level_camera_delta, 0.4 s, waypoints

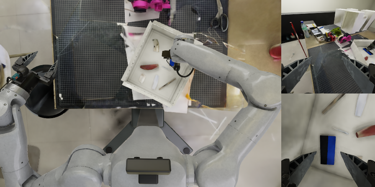R 138 1015 101, 0 100 0, -100 1 10, 66. L -386 766 72, 33 56 76, 92 0 -40, 83. Camera 1049, -3 100 -8, 100 3 0

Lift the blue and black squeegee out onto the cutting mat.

R502521500500501500501
